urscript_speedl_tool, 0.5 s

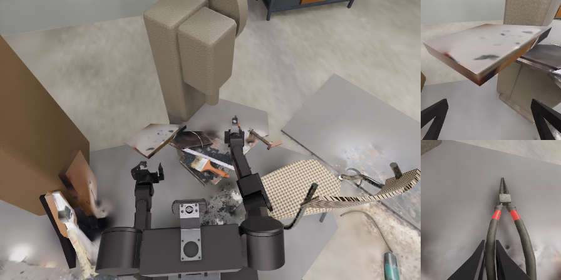R 119 1185 740, 0 63 78, 100 -1 0, 12. L -301 1148 524, -4 38 92, 100 -1 5, 99. Camera 1205, 0 86 50, 100 0 0

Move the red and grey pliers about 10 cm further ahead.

speedl(in_tool([0.029, -0.020, 0.051, -0.01, 0.00, 0.00]), a=5) # right
rq_move(255) # right
speedl(in_tool([0.000, 0.000, 0.000, 0.00, 0.00, 0.00]), a=5) # left
rq_move(3) # left
